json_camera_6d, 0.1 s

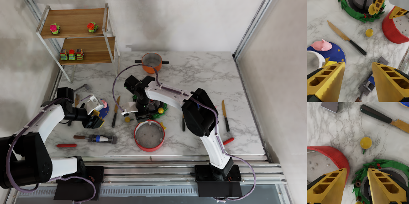R -75 70 869, -23 58 78, -32 -80 51, 42. L -258 74 831, 55 18 81, 57 63 -53, 53. Camera 850, 1 -50 -86
{"right": {"position": [-0.075, 0.070, 0.869], "rotation": [-0.918, 0.135, -0.373, -0.323, -0.800, 0.505], "gripper": 0.042}, "left": {"position": [-0.258, 0.074, 0.831], "rotation": [0.607, -0.757, -0.244, 0.571, 0.628, -0.529], "gripper": 0.053}}

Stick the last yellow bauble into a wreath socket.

{"right": {"position": [-0.066, 0.057, 0.851], "rotation": [-0.932, 0.060, -0.358, -0.236, -0.849, 0.473], "gripper": 0.043}, "left": {"position": [-0.218, 0.073, 0.850], "rotation": [0.597, -0.573, -0.562, 0.277, 0.804, -0.526], "gripper": 0.052}}
